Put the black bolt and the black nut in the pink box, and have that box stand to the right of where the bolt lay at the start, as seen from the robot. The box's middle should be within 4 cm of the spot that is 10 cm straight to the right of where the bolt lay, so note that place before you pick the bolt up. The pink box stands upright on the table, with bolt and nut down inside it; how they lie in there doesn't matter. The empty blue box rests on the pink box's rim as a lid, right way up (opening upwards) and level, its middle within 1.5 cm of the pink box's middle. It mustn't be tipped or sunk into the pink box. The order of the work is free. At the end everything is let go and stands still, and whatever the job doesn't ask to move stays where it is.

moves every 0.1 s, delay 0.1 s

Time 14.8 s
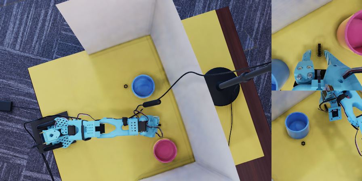C585 R512866253532595501485506401027

hold
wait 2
R500508500
R500518500
R499519500
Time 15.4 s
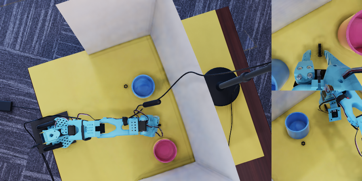C585 R512869253532595501485506401027

R498515500
R499510500
R499508500
R500504500500499500473
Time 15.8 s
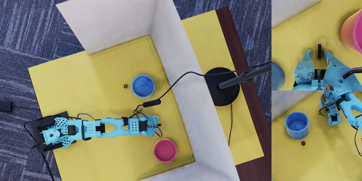C585 R511873254531595501485506401027

R499503500500500500473
R499503500500500500484
R499503500500500501494
R499502500500500501494
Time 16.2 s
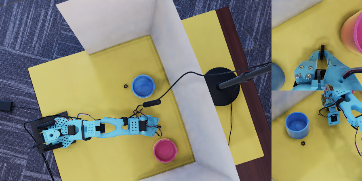C585 R511873254532595501485506401008

R499502500500500501494
R500495499
R501488499
R502467498500501496494
R503447497500501492494
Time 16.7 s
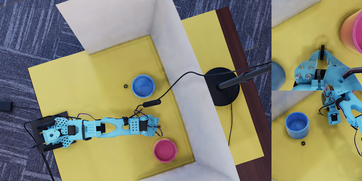C585 R510870254529596501485505401007

R503460497500501493494
R503484498500501496494
R500496499
R501497499
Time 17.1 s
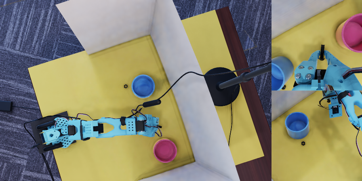C585 R512859254535594501485507401007

R501497499
R500497499
R500498500
hold
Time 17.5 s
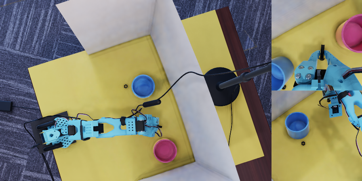C585 R512859254535594501485507401007

hold
R504492492499499494494
R507483485497498488494
R511485474495498486494
R513494468493499488494
R511498470493499491494
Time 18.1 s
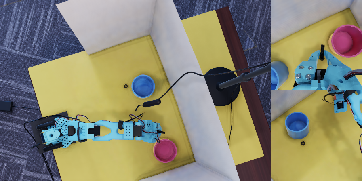C585 R515855245549587497488503401007

R511501470492498492494
R513505468491498492494
R511506471492499494494
R508513481493498494494
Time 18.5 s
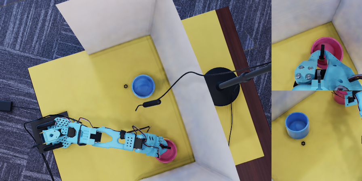C585 R520856233558581489489494401007

R506520487493496494494
R499526494497497505494
R499521499500499510494
R501511500500499506514
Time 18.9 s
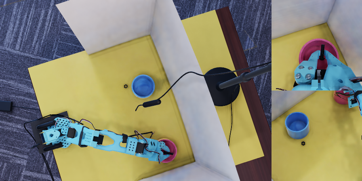C585 R521865230557581487492490401007

R501502500499499501513
R500499500499499500510
hold
hold
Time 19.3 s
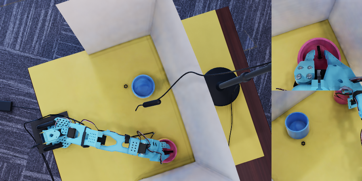C585 R522865230557581487492490401018

hold
hold
R500490499499500499500
R500480499499500497500
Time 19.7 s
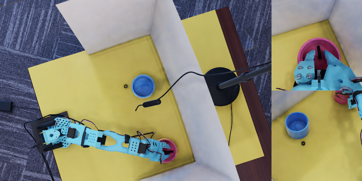C585 R521865230555582487493490401018

R502469499498500492500
R501465499498500490500
R500478499499500494500
R499495499
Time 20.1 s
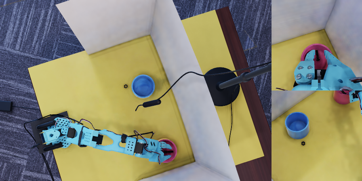C585 R522854230564576486492488401018

hold
hold
hold
hold
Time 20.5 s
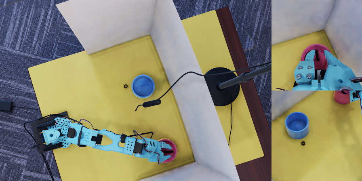C585 R522853230564576486492488401018

hold
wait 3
R494497513503500501509
R487494527506499502509
R488494526506499502506
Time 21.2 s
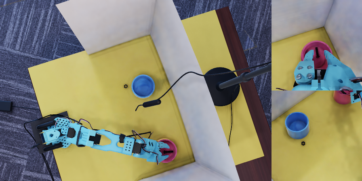C585 R518853233561578487491491401026

R487497528507499502500
R483498530508500502500
R482498534508499502500
R488498522506500501500
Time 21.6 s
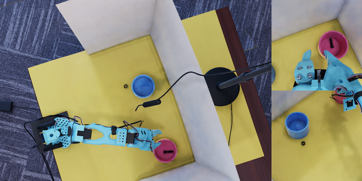C585 R513852243558581495492499400027

R487499522506500502500
R483500528508500503500
R480500533509499503500
R486500522506500502500
